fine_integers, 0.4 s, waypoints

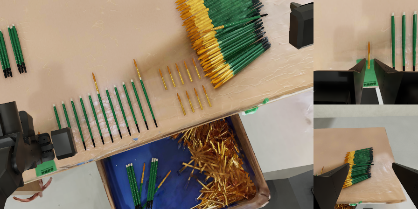R 352 -308 280, 77 1 -64, 0 -100 -2, 86. L 316 283 25, 27 -2 -96, -7 -100 0, 15. Camera 138 58 805, 23 -8 -97, -32 -95 0
35214,-30779,28022,-28318,134,-13292,8585,31558,28276,2474,31046,-1114,4209,1504

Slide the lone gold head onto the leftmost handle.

35221,-30795,28047,-28306,135,-13304,8600,31586,28267,1391,31064,-1133,4172,1020
